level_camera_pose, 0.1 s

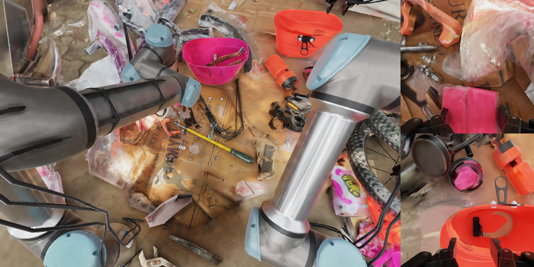R 486 547 722, 0 100 -1, -98 0 18, 50. L -132 738 485, 0 100 0, -84 0 54, 66. Camera 764, -3 92 39, 100 3 0
R622637430500600499402500518050 L467684371500600500416500554066

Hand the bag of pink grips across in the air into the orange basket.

L467666372500600500416500554026
